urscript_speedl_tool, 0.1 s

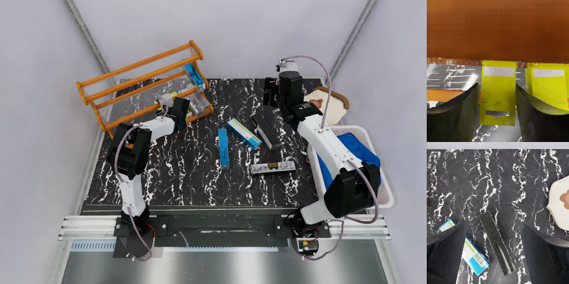R 220 681 606, -1 44 90, 100 1 1, 67. L -221 894 633, -44 60 66, 84 2 54, 45. Camera 941, -2 86 51, 100 2 0

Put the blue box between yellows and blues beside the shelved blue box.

speedl(in_tool([0.000, 0.000, 0.000, 0.00, 0.00, 0.00]), a=5) # right
rq_move(49) # right
speedl(in_tool([-0.036, -0.008, -0.146, -0.03, 0.05, 0.03]), a=5) # left
rq_move(122) # left
